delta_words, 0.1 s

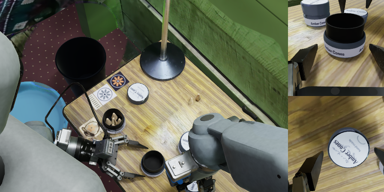R 131 929 223, 0 100 0, -41 0 91, 77. L 1 944 274, 96 27 -10, -11 0 -99, 77. Camera 960, 0 89 45, 100 0 0

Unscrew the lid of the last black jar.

R up 23 away 4 cw 4 open 1 L left 15 up 21 away 2 cw 3 open 1
